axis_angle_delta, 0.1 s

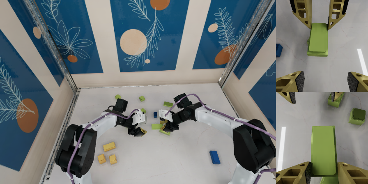R 345 -50 91, 5 67 -74, 100 -5 2, 31. L 336 49 96, -1 -83 -56, -100 1 0, 54. Camera -56 76 814, 68 0 -74, -2 -100 -3

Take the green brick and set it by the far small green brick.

right position: -0.5 0.3 0.8; rotation: 0.45 0.45 0.77 2.6; gripper: 0.0
left position: 0.0 0.0 0.0; gripper: 5.5
